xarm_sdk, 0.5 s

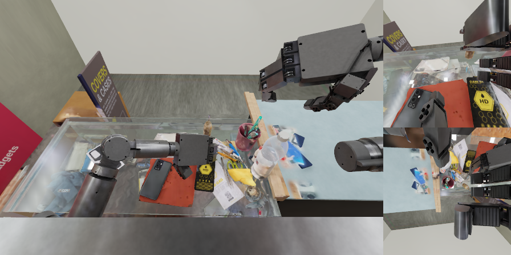R 385 -253 361, 20 -16 -97, -63 -78 0, 61, tips -59 -57 143, -75 -126 141, -52 -147 140, -6 -90 64. L 389 6 86, 43 41 -81, 57 -82 -11, 96, tips -59 61 142, -80 167 130, -59 194 128, -11 105 32. Base. Head 0 50. Camera 58 -1 632, 64 0 -77, 0 -100 0
right.set_servo_cartesian([385.4, -253.2, 360.6, -180.0, -15.2, -38.9])
right.set_gripper_position(420)
right.move_thumb(-58.8, -56.7, 142.5)
right.move_index(-74.9, -126.0, 141.3)
right.move_middle(-52.1, -146.7, 140.2)
right.move_ring(-5.5, -89.9, 63.9)
left.set_servo_cartesian([388.9, 6.2, 86.0, -171.9, -35.5, 30.1])
left.set_gripper_position(630)
left.move_thumb(-59.1, 61.1, 141.9)
left.move_index(-79.8, 166.6, 130.3)
left.move_middle(-58.7, 194.0, 128.2)
left.move_ring(-11.1, 104.8, 32.1)
base.move(0.0, 0.0, 0.0)
head.move(0.0, 49.8)

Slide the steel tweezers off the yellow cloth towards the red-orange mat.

right.set_servo_cartesian([385.3, -253.4, 360.6, -180.0, -15.2, -38.9])
right.set_gripper_position(431)
right.move_thumb(-58.7, -56.9, 142.4)
left.set_servo_cartesian([388.8, 6.2, 85.9, -171.8, -35.4, 30.0])
left.set_gripper_position(650)
left.move_thumb(-59.1, 61.7, 141.6)
left.move_index(-79.7, 166.5, 130.3)
left.move_middle(-58.6, 193.9, 128.2)
left.move_ring(-11.1, 104.8, 32.2)
base.move(-3.8, -23.2, -0.2)
